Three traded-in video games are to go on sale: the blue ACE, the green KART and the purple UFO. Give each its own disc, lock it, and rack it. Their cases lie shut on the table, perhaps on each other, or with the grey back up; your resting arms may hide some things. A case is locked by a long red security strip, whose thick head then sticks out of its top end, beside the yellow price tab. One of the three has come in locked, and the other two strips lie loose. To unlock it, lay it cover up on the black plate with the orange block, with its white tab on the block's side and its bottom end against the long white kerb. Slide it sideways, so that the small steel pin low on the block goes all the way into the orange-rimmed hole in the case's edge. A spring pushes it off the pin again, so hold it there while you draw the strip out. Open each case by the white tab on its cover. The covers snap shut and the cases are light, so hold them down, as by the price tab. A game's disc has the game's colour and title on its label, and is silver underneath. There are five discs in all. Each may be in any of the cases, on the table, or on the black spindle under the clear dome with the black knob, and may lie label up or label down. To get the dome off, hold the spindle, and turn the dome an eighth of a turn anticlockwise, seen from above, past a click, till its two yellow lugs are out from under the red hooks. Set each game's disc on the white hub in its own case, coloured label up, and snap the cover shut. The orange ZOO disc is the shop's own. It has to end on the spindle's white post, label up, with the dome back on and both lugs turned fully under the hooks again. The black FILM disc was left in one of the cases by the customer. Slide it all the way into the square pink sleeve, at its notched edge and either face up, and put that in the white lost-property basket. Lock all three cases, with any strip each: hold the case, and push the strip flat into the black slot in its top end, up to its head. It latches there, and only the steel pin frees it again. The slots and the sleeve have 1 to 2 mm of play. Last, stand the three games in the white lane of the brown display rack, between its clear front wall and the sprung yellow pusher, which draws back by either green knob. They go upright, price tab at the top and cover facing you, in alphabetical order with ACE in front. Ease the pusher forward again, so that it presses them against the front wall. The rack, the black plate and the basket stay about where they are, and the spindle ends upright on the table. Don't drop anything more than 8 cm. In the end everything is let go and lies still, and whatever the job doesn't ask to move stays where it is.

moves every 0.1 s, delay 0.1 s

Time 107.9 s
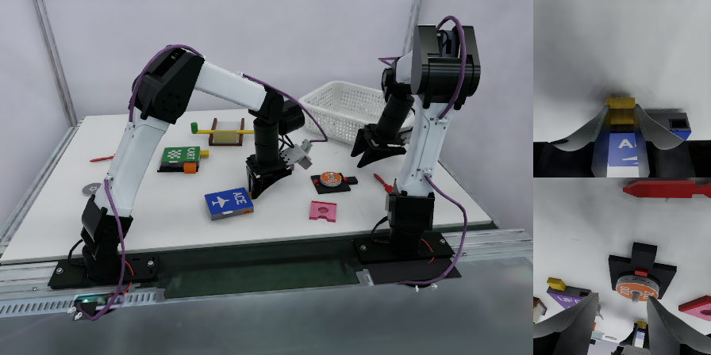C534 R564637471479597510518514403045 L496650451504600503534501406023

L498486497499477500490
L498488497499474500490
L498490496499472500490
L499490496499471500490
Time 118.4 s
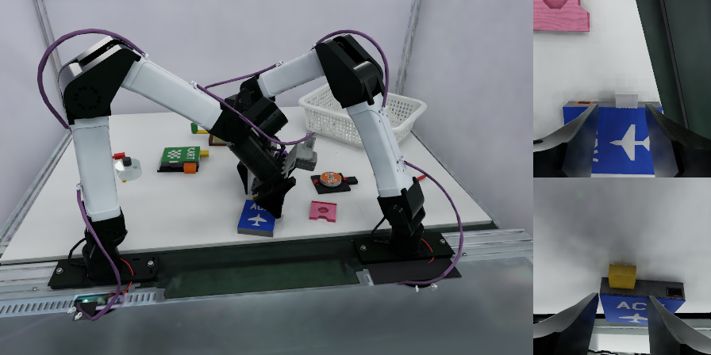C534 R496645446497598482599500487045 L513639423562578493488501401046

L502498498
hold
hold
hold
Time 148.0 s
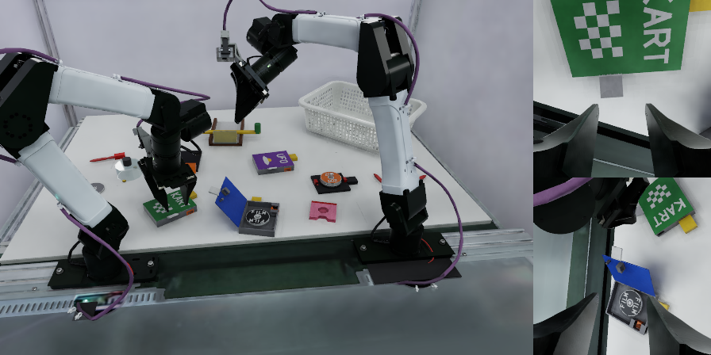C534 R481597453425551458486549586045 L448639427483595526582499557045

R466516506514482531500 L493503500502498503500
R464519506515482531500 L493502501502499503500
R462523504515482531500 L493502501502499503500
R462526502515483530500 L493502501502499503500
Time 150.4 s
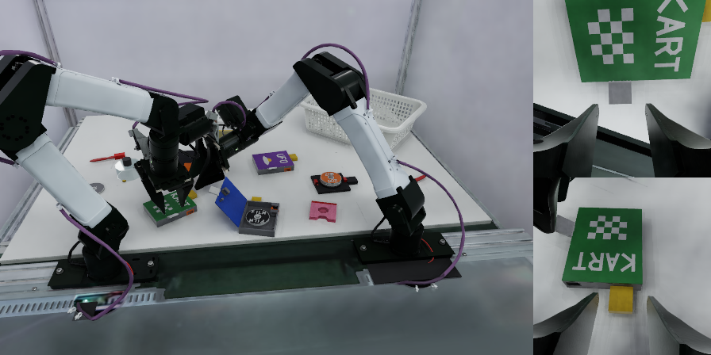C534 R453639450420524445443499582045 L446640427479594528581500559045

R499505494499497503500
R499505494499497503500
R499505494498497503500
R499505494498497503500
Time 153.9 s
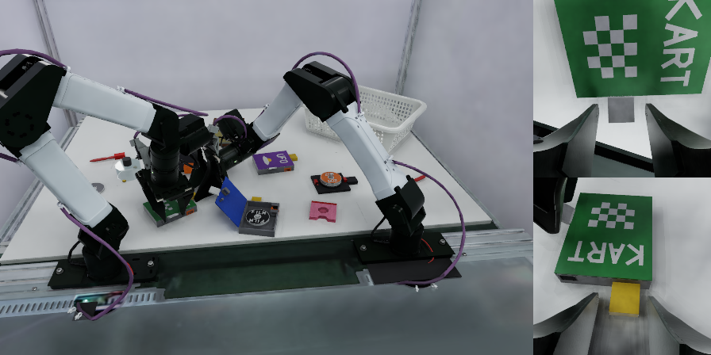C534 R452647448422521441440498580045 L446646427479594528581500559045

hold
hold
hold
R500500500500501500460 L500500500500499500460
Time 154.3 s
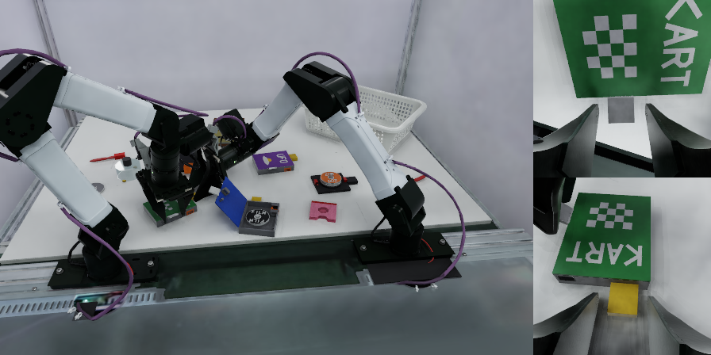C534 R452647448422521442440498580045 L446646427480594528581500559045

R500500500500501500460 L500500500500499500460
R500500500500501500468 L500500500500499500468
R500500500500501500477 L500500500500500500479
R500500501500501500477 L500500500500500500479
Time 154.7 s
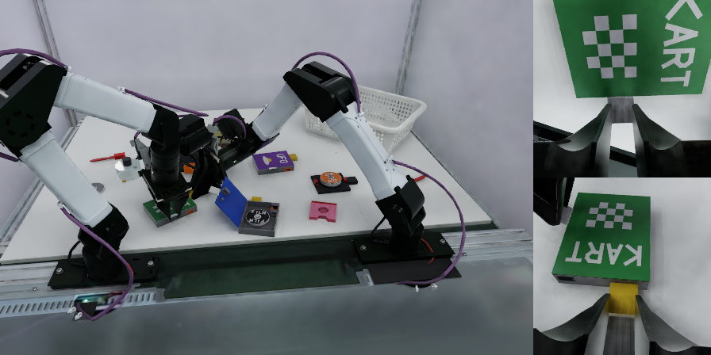C534 R452647448422521442440498580024 L446646427480594528581500559021

R500500500500501500477 L500500500500500500479
R501501500 L498494496497500500505
R501500500 L496488492494501501500
L495479494493501500500
L496470497493502498500
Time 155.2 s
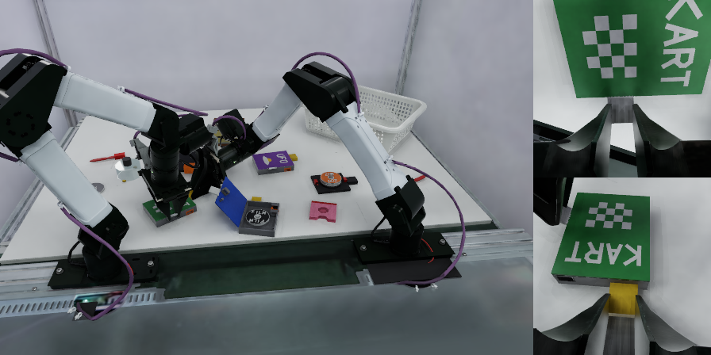C534 R451646448421521442440498580024 L445646426480594526580501559022

R503502501 L494464503494503498500
R504503500 L493462507496504497500
R503503499 L491462511497505497500
R503503499 L488464514498504497500
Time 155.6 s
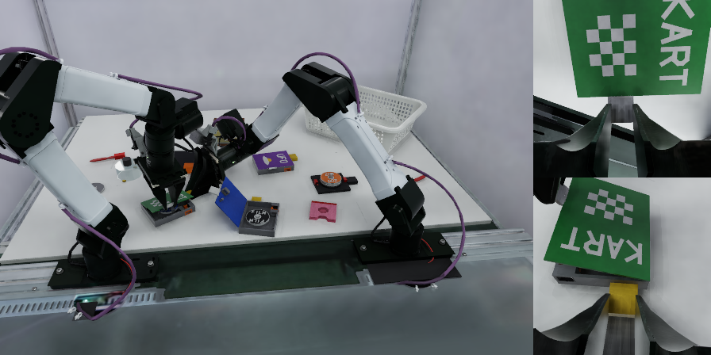C534 R451646448421520442440496580024 L444638427482597519580503560022

R503502499 L486466518499504498500
R503502498 L485469520499504498500
R503501498 L483473523499505499500
R503501498 L482476525499506499500
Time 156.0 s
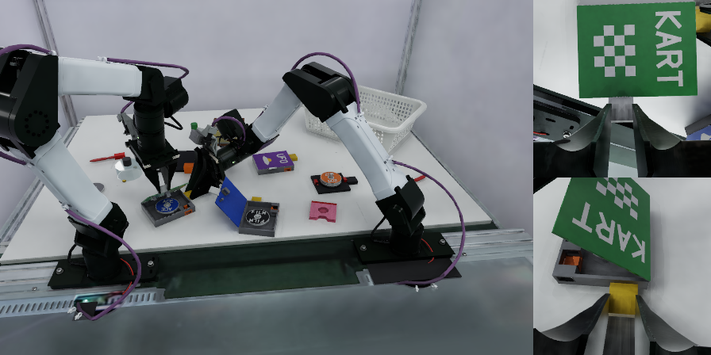C534 R451646448421521443441496580024 L441630432487598515580501561022

R503501498 L481479528500505499500
R502501498 L479482531501505500500
R502501498 L478486533501504500500
R502501498 L477489536502503501500
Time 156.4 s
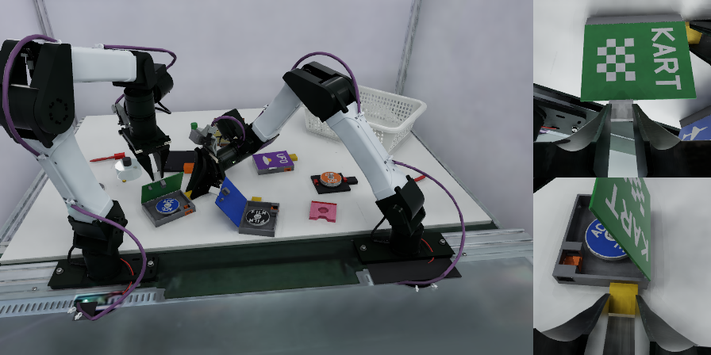C534 R451647448421522443441497581024 L436626438492599510581501559022

R501500498 L475494538503502501500
R501500498 L473498540504502502500
L478499534505502503500
L479503532505502503500
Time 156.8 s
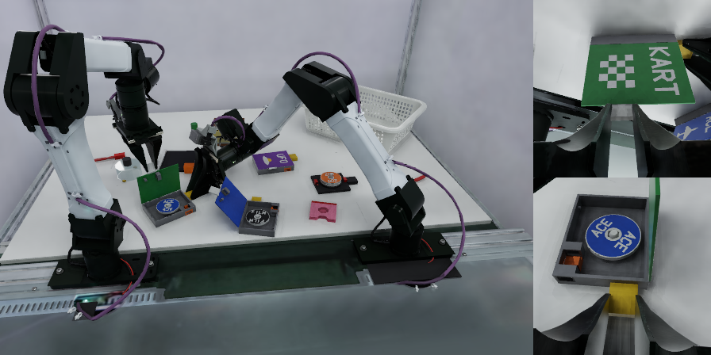C534 R451647448421522443441498581024 L432625445496600505581501559022

L481506530505501503500
L480508531505501503500
L482508529506501504500
L485509524505501504500
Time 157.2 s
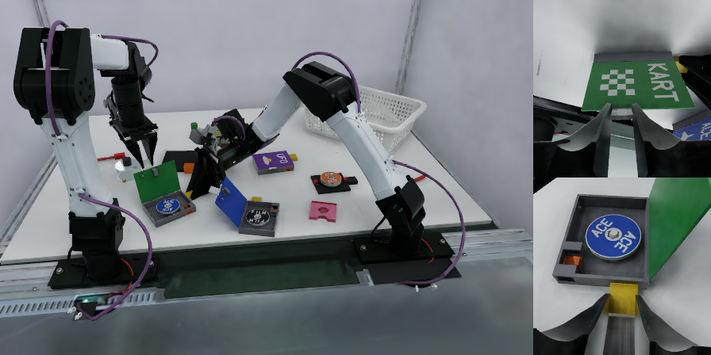C534 R451647448421522443441498581024 L428627450497600504581501559022

L488508520504501503500
L488509519503500503500
L489509518503500503500
L490509516503501502500
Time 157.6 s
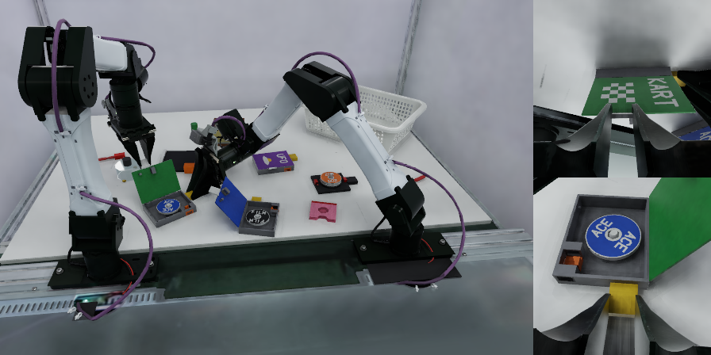C534 R451647448421522442440498580024 L426629453496600504580501560022

L491508515502501502500
L493506513502501502500
L495504511502501502500
L496502509503501502500
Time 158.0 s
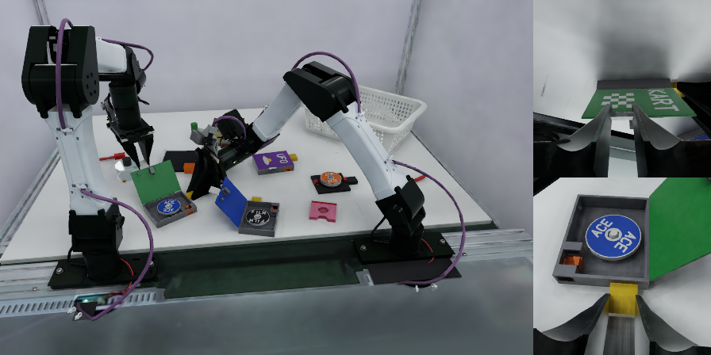C534 R452647448422521442440498580024 L424631455496600504580501560022

L497501508503501502500
L497501508503501502500
L497501507503501502500
L497500507503501502500
L497500507503501502500
L497500507503501502500
L497500506
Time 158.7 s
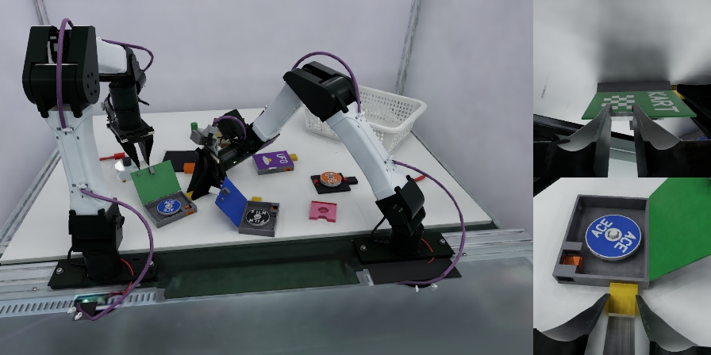C534 R452647448422521442440498580024 L424631456496600504580501560022

L497500506
L497499505
L498499504
L498499502
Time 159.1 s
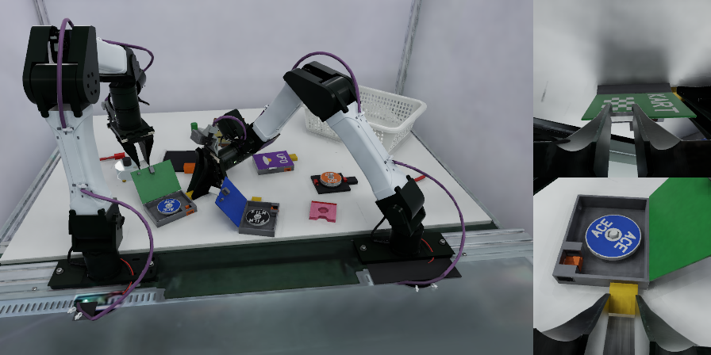C534 R452647448421521442441498580024 L424632457495600505581500559022

L498499502
L498499501
L498499501
hold
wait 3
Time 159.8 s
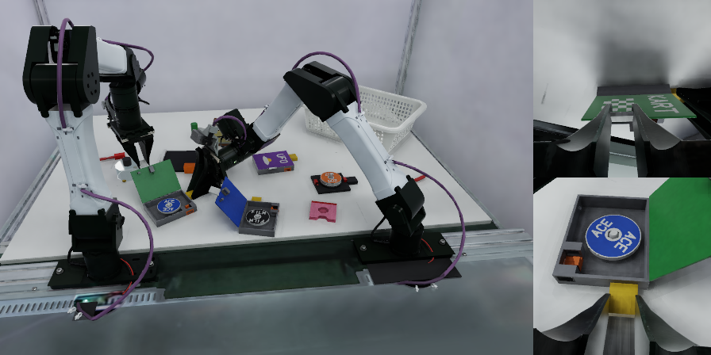C534 R452647449421521443441497581024 L423632458495600506581500559022

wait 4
R500500500500499500523 L499499499499500500524
R500500499500499500523 L499499499499500500524
R500500500500499500521 L502499497499500499519
R499500502 L508499492496500495500
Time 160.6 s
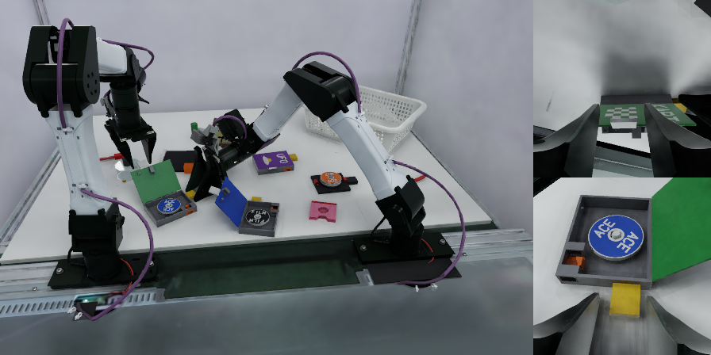C534 R452647448422521442440499580044 L421632460490599510581502559044

R498500503 L509499491496500495500
R498500502 L508499491496500494500
R498500502 L508499492496500495500
R498496502 L507493490496500496500
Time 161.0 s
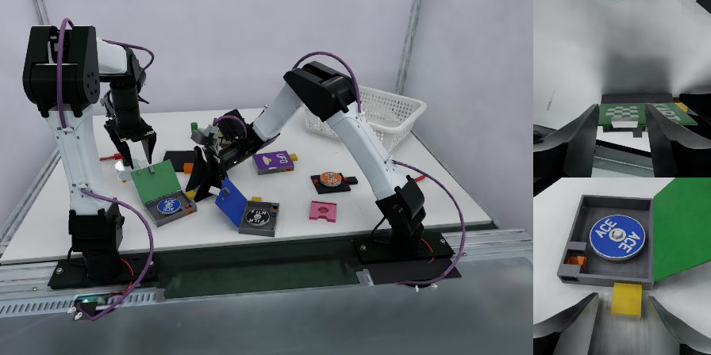C534 R452647448422521441440499580045 L422632459491599508581502559045

R499492502500501500500 L505487489495500497500
R499485501 L503478491496499498500
R499478501 L501471493497499499500
R508471507501503498500 L501474497499500500500
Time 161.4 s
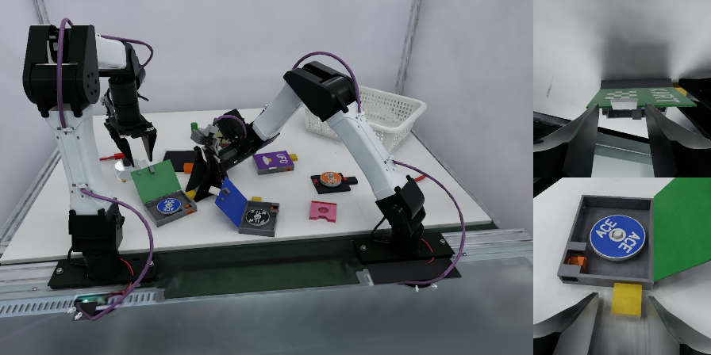C534 R452647448422521441440499580045 L423628457494600505581502559045

R516464514502505497500 L500480500501500500500
R526461522505508496500 L500490498
R532459530509510497500 L500495498
R534464532511510497500 L500497498
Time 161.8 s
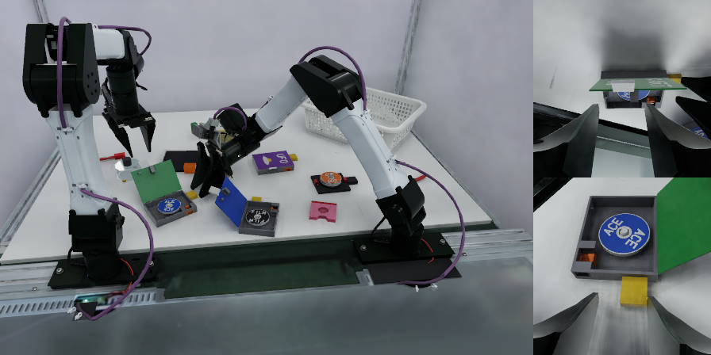C534 R457642450422525443443505582045 L423623458494600506581501559045

R537473529511510495500 L500496499
R539481525511510493500 L500496499
R542484524510510492500 L500497500
R532485519509508494500 L500497500
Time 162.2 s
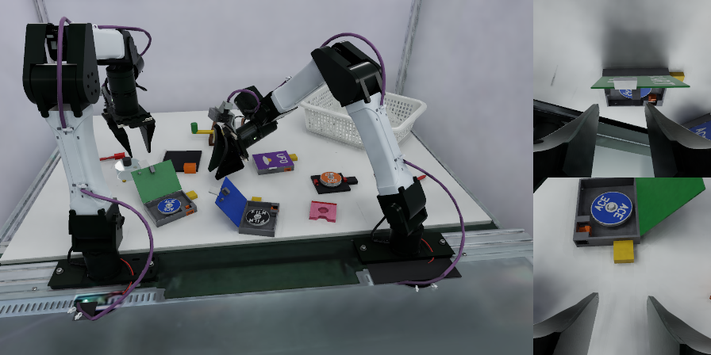C534 R467637459418534453451503587045 L423623457494600505581502559045

R532484521510508494500 L500497500
R534486522511508493500
R540486524511508491500
R533485521510507494500
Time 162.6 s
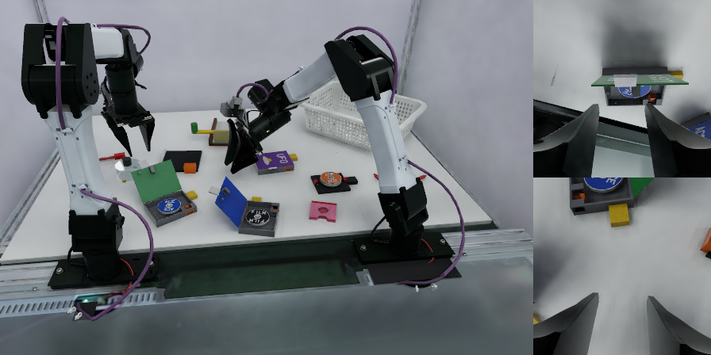C534 R477636465419544462459503591045 L423622457494600506581501559045

R534486522510506493500
R534487523511505492500
R539486526512506490500
R530482525512505493500
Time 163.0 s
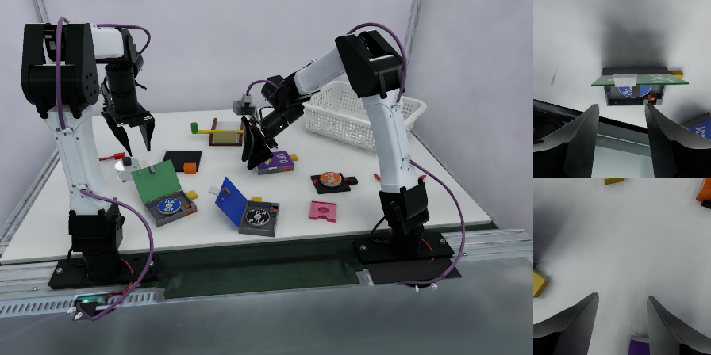C534 R488637470422554468465505594045 L423622457494600506581501559045

R530479528513504493500
R530479529513503492500
R536482533512504490500
R529483528511503493500
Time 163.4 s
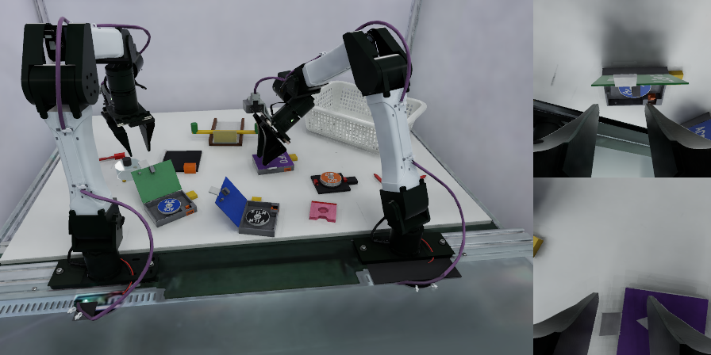C534 R497637476427564475469503595045 L423622457494600506581501559045

R531488527509503491500
R531493527508501490500
R535495531508502489500
R530499527507502491500
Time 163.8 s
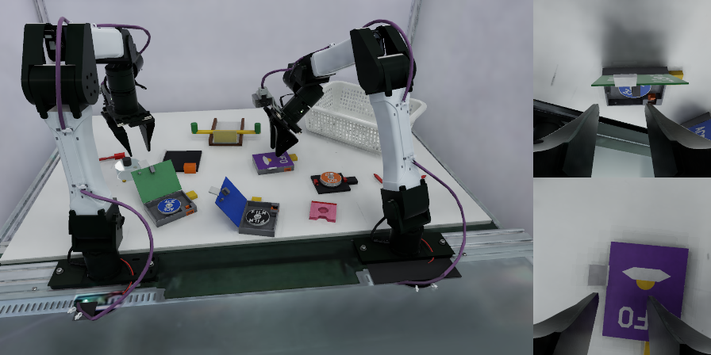C534 R506635484433571481473500596045 L423622457494600506581501559045

R528506523505502491500
R522507520504500492500
R518506522505500493500
R517504522505501494500
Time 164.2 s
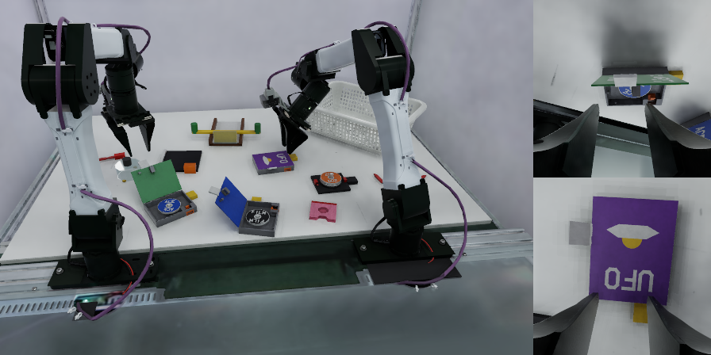C534 R514638489439577483474501597045 L423622457494600506581501559045

R515502518505501495500
R510498515505500497500
R507499512504500498500
R505501512504500499500
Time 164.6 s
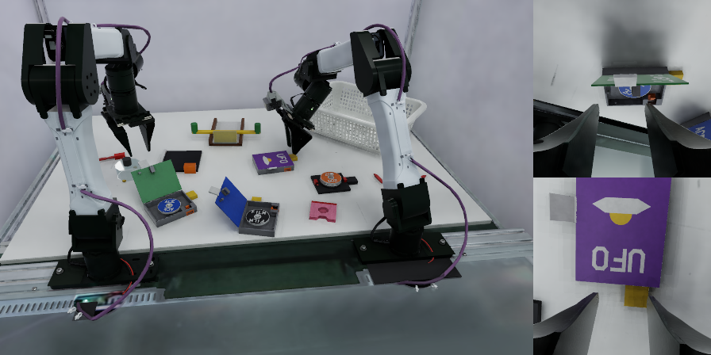C534 R518640493443580484475502597045 L423622457494600506581501559045

R504503512504501499500
R504504512504501499500
R503503512504501499500
R503502512504501499500
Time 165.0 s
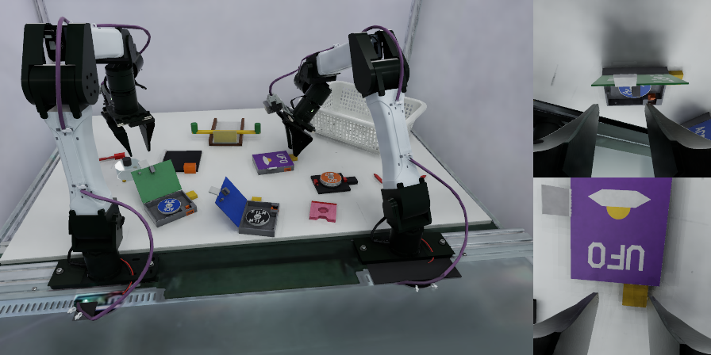C534 R519642493444581483475503597045 L423622457494600506581501559045

R503500512505501500500
R502497512505501500500
R501494512506501501500
R501494512506501501500
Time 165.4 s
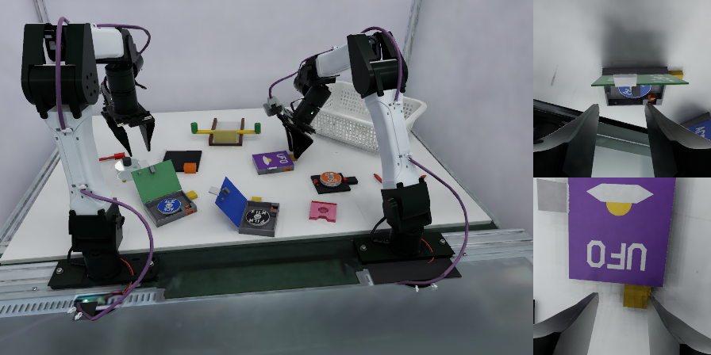C534 R519644493445582482475504597045 L423622457494600506581501559045

R501494512506501501500
R501494512506501501500
R500494511505500501500
R500494509504500501500
R499494506503500501500
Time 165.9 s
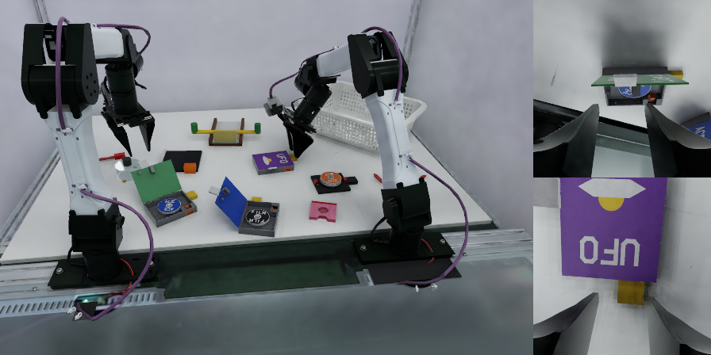C534 R520644495445582484475502597045 L423622457494600506581501559045

R499495504
R499496502
R499496501
R499496500
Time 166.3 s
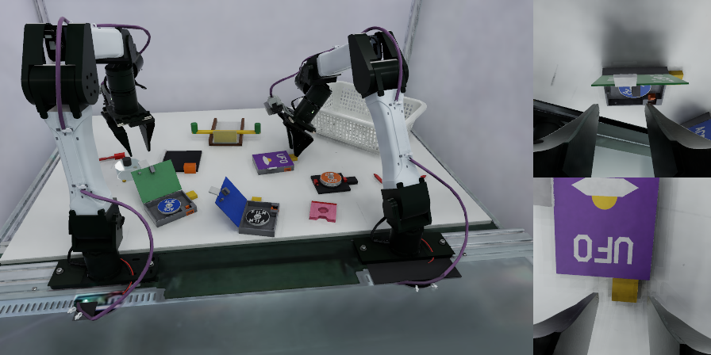C534 R519644496445582486475500597045 L423622457494600506581501559045

R500497500
R500497500
R500497500
R500497500
R500498499
R500498499
R500498499
R500498499
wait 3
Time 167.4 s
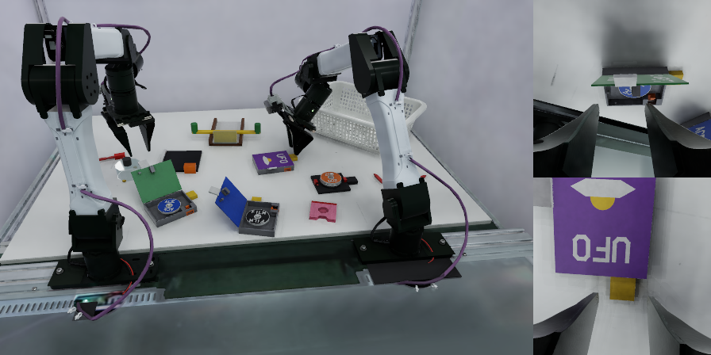C534 R519643496445582486475499597045 L423622457494600506581501559045

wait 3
R499506499
R498510499
R498513500500499500500
R498514500
R498517498
R499520496
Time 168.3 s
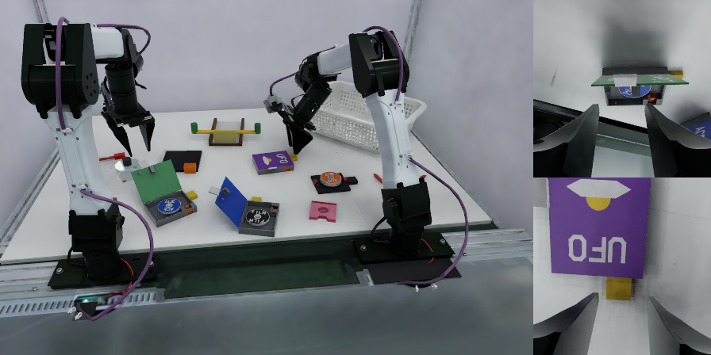C534 R519643497444582488475497597045 L423622457494600506581501559045

R499523494
R500524494
R499521494
R499519495
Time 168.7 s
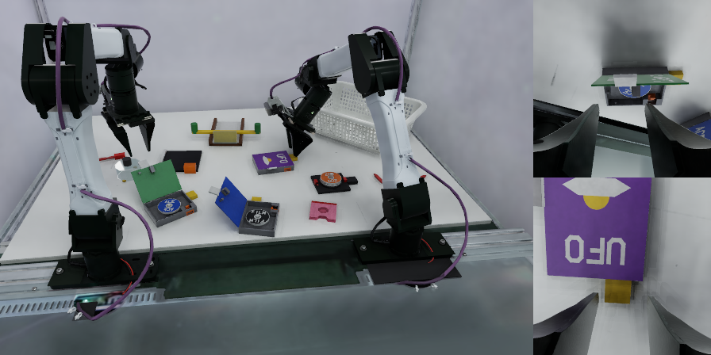C534 R519645497444582488475497597045 L423622457494600506581501559045

R499517495497499499500
R499517494497499499500
R500517494497499499500
R500517494497500499500
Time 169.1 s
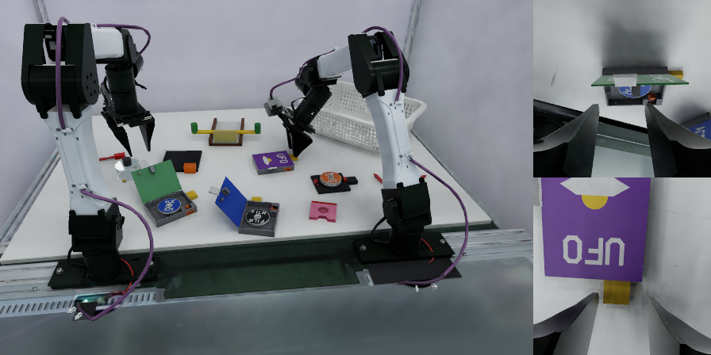C534 R519645498444582489475496597045 L423622457494600506581501559045

R500516494497500499500
R499513496497500499500
R499509498
R500506499
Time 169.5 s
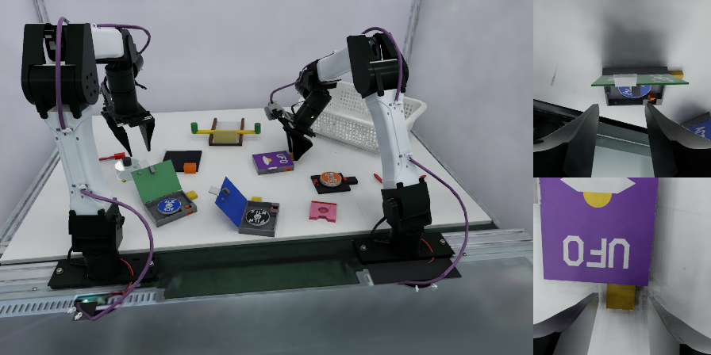C534 R519648497444582487475498597045 L423622457494600506581501559045

hold
hold
hold
R499499500500500500460
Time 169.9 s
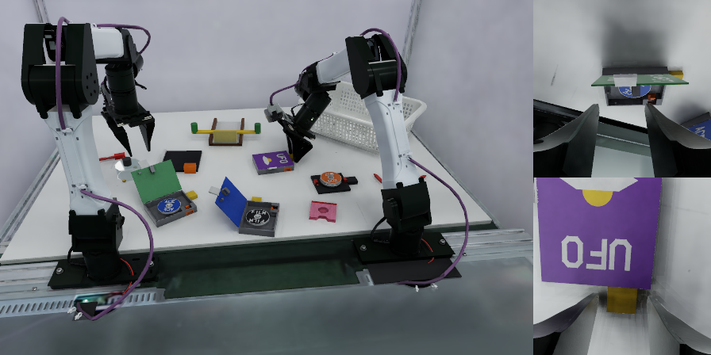C534 R519649496445582486475499597045 L423622457494600506581501559045

R499499500500500500460
R500499499499500500468
R500499500499500500477
R500499500500500500477
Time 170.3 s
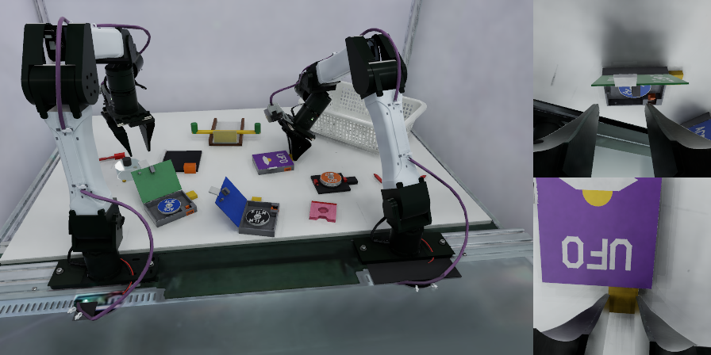C534 R519649496445582487475499597024 L423622457494600506581501559045

R500499500500500500477
R501493497498500500490
R502486495497500499490
R493478496498502499490
R482470500499504499490
R469471505501506499490
R458472507501508499490
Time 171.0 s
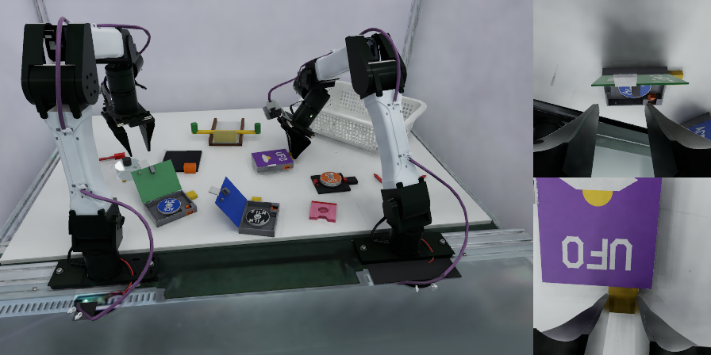C534 R518646496445583485476501597024 L423622457494600506581501559045

R459479506501509500490
R460489505500510500490
R461495506500510500490
R459495511502509501490
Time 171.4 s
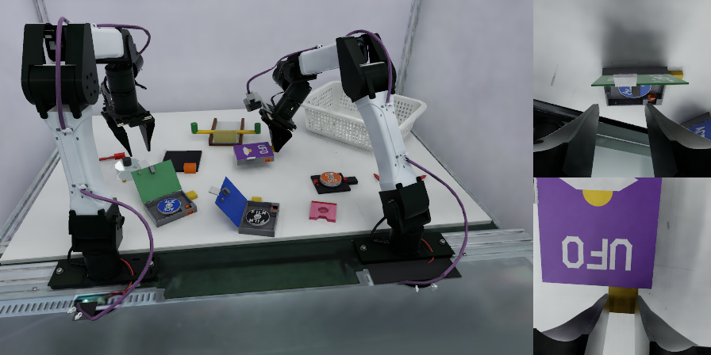C534 R505642495446583488481502598024 L423622457494600506581501559045

R460496514504507503490
R464496512505506503490
R471497512505505504490
R477495513505504503490
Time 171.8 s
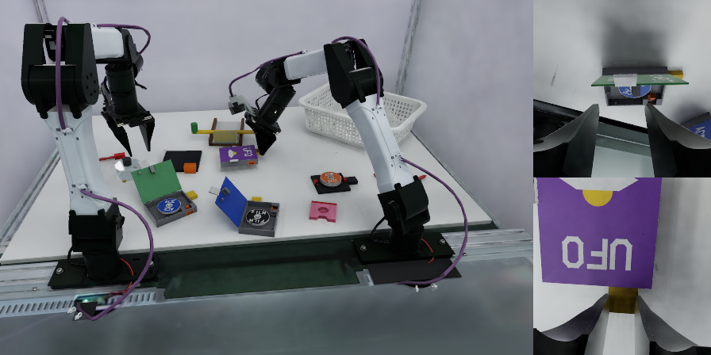C534 R495644496446583489485503599024 L423622457494600506581501559045

R482496513505503504490
R486497513505502503490
R488498511505501503490
R489498510505501503490
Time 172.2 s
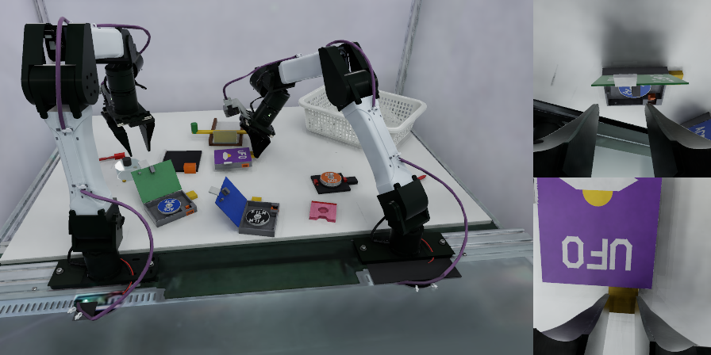C534 R491647496445583490487503599024 L423622457494600506581501559045

R490498509505501503490
R491498509505501503490
R493500507504501503490
R495501506503501502490
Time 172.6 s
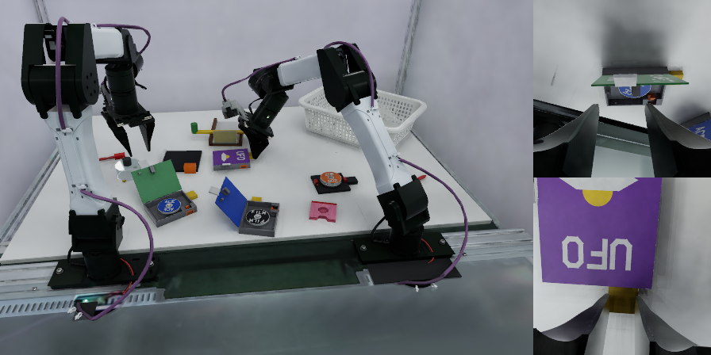C534 R490648497445583491487501599024 L423622457494600506581501559045

R496502504
R496501503
R496499503
R496499503
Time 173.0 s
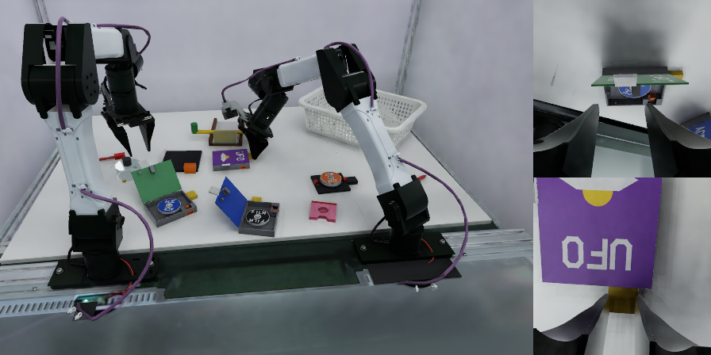C534 R490649498444583492487501599024 L423622457494600506581501559045

R497499503
R497499502
R498498502
R498497501
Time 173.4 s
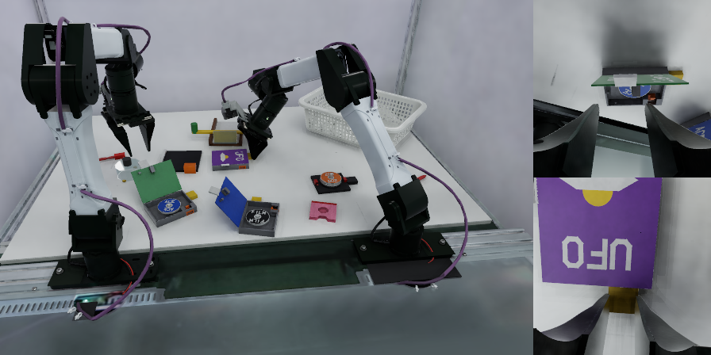C534 R489649498444582493487500599024 L423622457494600506581501559045

R500497501
R500497500
R500498500
R500498500
R501498500
R500497500
R501498500
R501498500
R500498500
R501498500500500500523
R501498500500500500523
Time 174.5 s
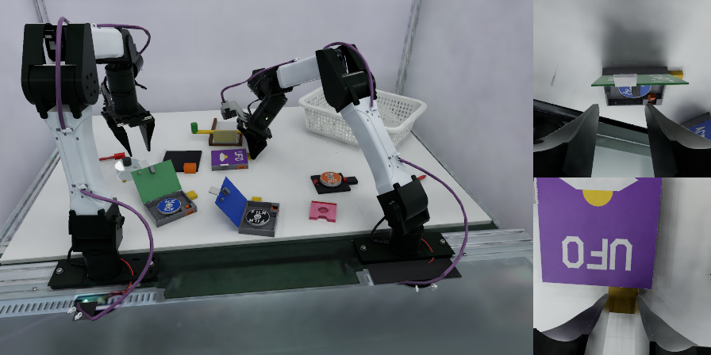C534 R489649498443582493487499599024 L423622457494600506581501559045

R500498500500500500521
hold
R500498500
R500498501
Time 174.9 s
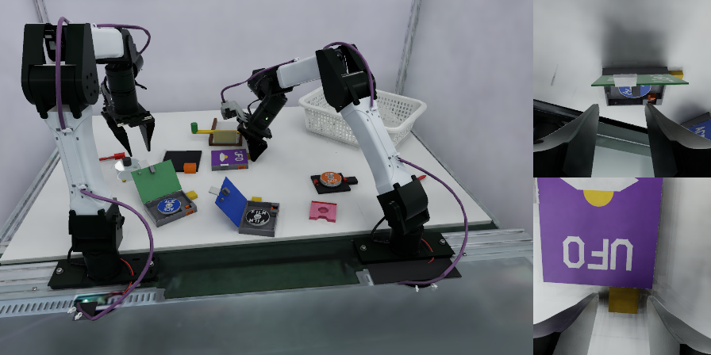C534 R489649498443582493487499599045 L423622457494600506581501559045

R500498501
R502491498499500499500 L503494501501501502500
R504483495498500498500 L507487502501502504500
R501473499499501503500 L517484512506506506500
R498463505500503509500 L526480524512509509500
R494462510502503512500 L523484525513508509500
R490462509502503517500 L525489528515508509500
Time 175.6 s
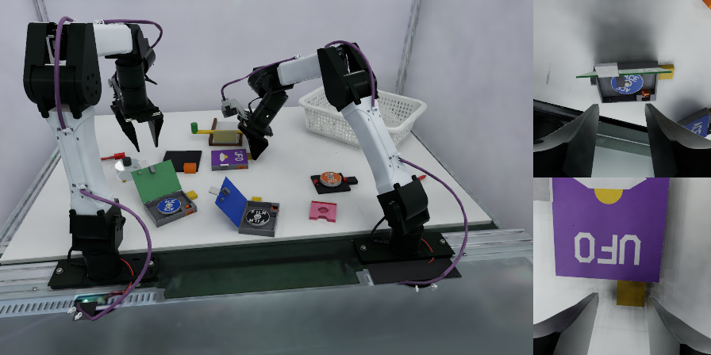C534 R489646497443582492488501599045 L429618459492599510585502553045

R490468510502503521500 L526493531517508509500
R491476509501503521500 L527494532518509509500
R493481507500502523500 L532497534519510508500
R492481507500502524500 L532499536520510507500
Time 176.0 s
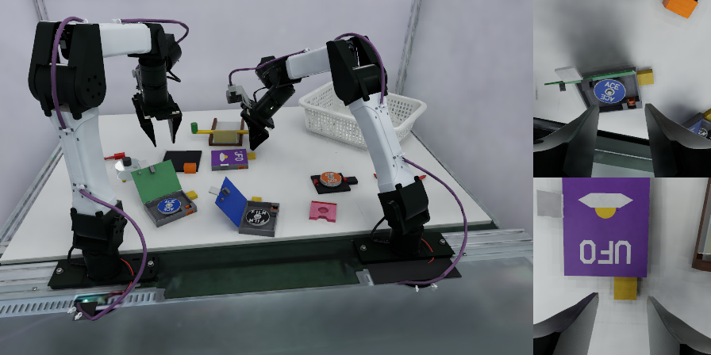C534 R488639499432573496492498600045 L439618464488597521590502543045

R493482505500501522500 L528501533518508506500
R493481507501500523500 L530505532518508506500
R492480507502499524500 L532506532519508506500
R493482505501498522500 L528505529517507505500
